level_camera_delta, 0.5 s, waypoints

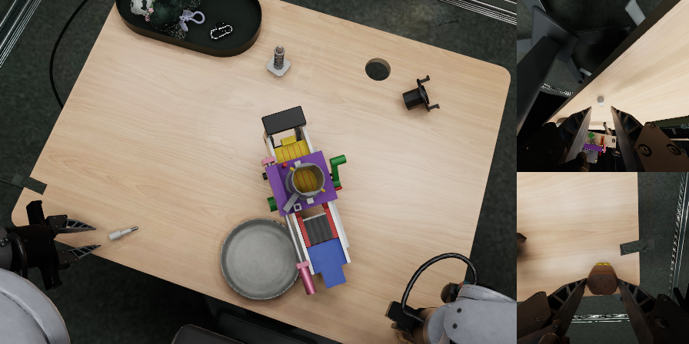R 252 891 0, -1 100 1, 89 1 -45, 45. L -278 896 154, 66 71 23, -33 -1 95, 29. Camera 937, 0 96 29, 100 0 0

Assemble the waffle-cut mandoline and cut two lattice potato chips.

R500500500500500500455 L522530506500497499501
